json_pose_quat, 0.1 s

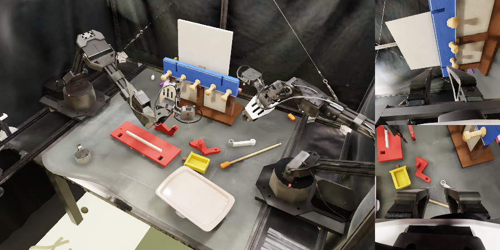R 64 -266 214, 18 55 -82, 96 -28 2, 24. L 116 21 210, 100 5 4, 3 13 -99, 32. Camera -682 -461 855, 64 36 -68, 49 -87 0
{"right": {"position": [0.064, -0.266, 0.214], "rotation": [0.173, -0.761, -0.573, -0.250], "gripper": 0.024}, "left": {"position": [0.116, 0.021, 0.210], "rotation": [0.551, -0.472, 0.509, -0.463], "gripper": 0.032}}

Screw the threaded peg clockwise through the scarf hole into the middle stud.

{"right": {"rotation": [0.173, -0.760, -0.574, -0.251], "gripper": 0.025}, "left": {"position": [0.107, 0.016, 0.186], "rotation": [0.454, -0.551, 0.436, -0.548], "gripper": 0.033}}
